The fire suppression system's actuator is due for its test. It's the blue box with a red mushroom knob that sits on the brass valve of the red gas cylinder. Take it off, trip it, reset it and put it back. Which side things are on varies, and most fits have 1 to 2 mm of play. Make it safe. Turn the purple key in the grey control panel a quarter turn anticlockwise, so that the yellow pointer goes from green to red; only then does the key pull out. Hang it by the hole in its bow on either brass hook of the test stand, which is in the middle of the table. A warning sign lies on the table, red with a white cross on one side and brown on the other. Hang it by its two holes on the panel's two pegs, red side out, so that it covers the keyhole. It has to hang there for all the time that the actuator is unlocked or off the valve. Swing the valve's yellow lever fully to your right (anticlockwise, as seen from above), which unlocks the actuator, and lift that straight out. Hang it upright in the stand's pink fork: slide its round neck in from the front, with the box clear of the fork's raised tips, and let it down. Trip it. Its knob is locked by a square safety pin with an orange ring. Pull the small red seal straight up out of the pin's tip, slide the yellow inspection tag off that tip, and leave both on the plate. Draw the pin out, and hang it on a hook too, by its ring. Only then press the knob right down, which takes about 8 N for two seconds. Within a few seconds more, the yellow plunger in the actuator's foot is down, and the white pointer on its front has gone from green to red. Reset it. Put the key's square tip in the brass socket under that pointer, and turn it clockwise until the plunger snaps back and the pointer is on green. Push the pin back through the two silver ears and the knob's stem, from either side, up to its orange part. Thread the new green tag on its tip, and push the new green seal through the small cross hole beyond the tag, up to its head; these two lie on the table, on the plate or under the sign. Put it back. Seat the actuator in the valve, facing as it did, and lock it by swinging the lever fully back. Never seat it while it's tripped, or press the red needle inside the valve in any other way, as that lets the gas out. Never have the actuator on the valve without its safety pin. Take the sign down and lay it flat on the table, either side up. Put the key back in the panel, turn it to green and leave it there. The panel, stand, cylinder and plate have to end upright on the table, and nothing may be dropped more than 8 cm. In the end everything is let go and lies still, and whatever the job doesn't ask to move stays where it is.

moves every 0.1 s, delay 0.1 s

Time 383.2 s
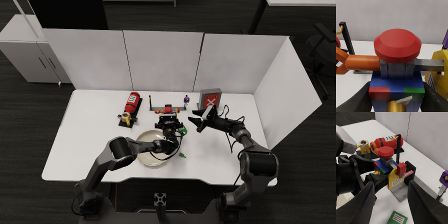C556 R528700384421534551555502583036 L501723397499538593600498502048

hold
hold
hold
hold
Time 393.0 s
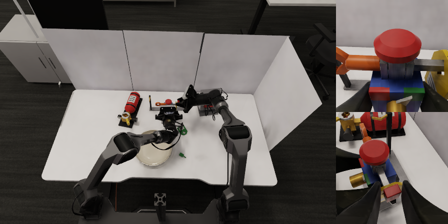C556 R514715414424558530537501593020 L501726411499539592600499502048

R500500500500500500495
R500500500500500500495
R500500500500500500495
R500500500500500500505
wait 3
R499498500500500497500
R499497500500500493500
R499495499500500493500
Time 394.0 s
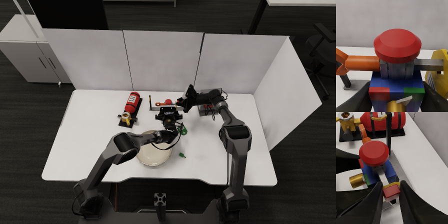C556 R513714414425559530538501593017 L501726411499539592600499502048

R500494499501500493500
R500490499501500496500
R500487499
R500487499
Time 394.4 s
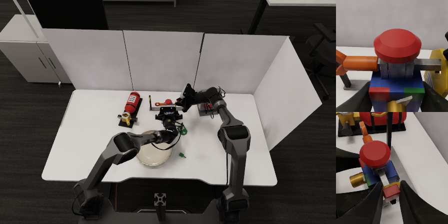C556 R513714414429563529538500593017 L501726411499539592600499502048

R501487498
R501486498
R501486498
R501483498
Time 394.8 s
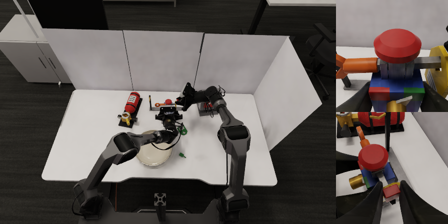C556 R513713414429564530539500592017 L501726411499539592600499502048

R500481498
R500482498
R500485498
R500488498
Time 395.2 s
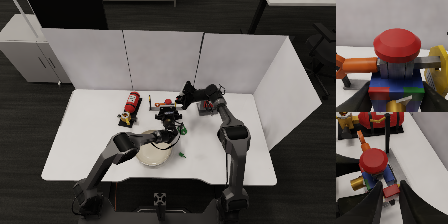C556 R512710414429564530538499592017 L501726411499539592600499502048

R501491498
R501494497
R501495497
R501497498
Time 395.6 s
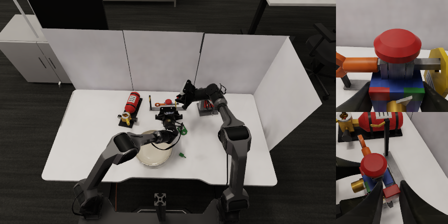C556 R512708414429563531538498592017 L501726411499539592600499502048

hold
hold
hold
hold
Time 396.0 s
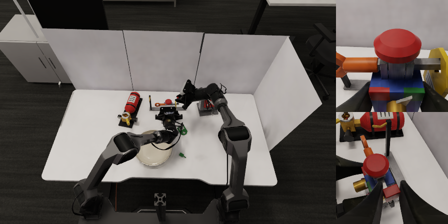C556 R512707414429564530537498593017 L501726411499539592600499502048

L499500500500500501514
L500500500500500501514
L500500500500500501510
hold
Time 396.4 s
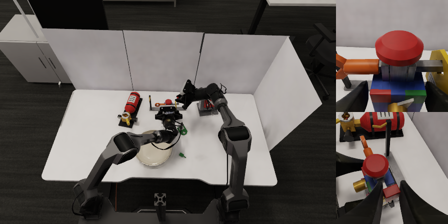C556 R512707414429564530537498593017 L501726412499539592600499502060

hold
hold
hold
hold
